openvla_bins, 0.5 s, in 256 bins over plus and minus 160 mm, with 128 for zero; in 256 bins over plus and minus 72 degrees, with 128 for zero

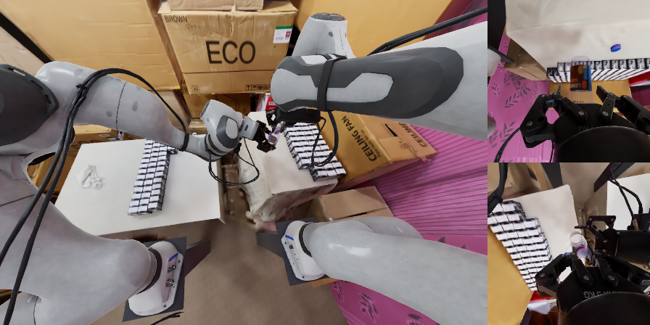R 143 -141 577, -8 44 90, -100 -5 -6, 31. L 139 -102 649, 79 22 58, -7 -90 44, 84. Camera 904, 7 -44 -89

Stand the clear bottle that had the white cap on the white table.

128 128 128 128 128 128 1 128 128 128 128 128 128 38
